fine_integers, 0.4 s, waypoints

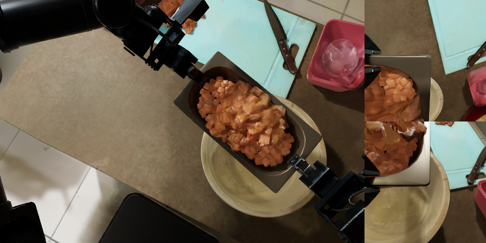R 422 -175 216, 36 41 -83, -10 -87 -48, 16. L 497 130 216, 15 -54 -83, -29 -82 48, 17. Camera 224 25 902, 22 12 -97, 49 -87 0
42156,-17538,21553,-26175,2594,-4624,1623,49750,13021,21587,25550,-3284,3065,1682

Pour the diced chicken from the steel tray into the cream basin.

42842,-22225,22263,-25995,2971,-6119,0,52091,7849,22277,24998,-4110,4008,0
